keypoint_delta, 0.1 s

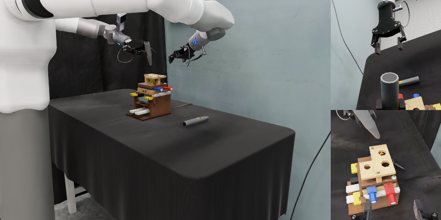R 52 93 1150, -44 48 76, 86 -2 51, 59. L -88 67 1291, 73 29 -62, -68 37 -63, 23. Camera 360, 0 26 97, 100 1 0

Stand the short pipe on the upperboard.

R500500500504500502496500498 L515511486537465527503488505
